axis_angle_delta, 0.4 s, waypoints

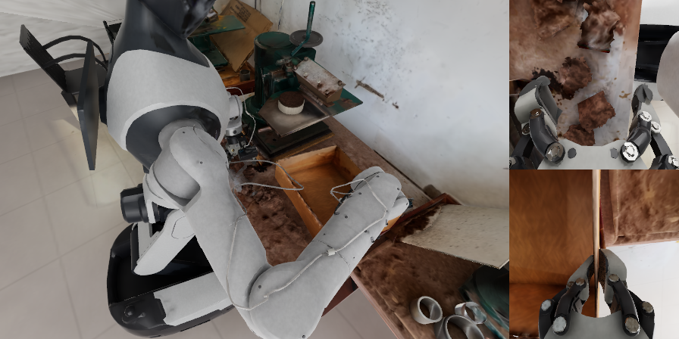R 430 -374 145, 26 3 -97, 6 -100 -2, 4. L 175 54 59, 5 -43 -90, -100 -9 -1, 100. Camera 22 -578 822, 20 61 -77, 95 -32 0

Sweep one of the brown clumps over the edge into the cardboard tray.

right position: -13.2 -7.6 0.0; rotation: 0.40 0.09 0.91 2.5; gripper: 0.0
left position: 0.1 0.2 0.0; rotation: 0.64 -0.50 -0.58 0.5; gripper: 10.0
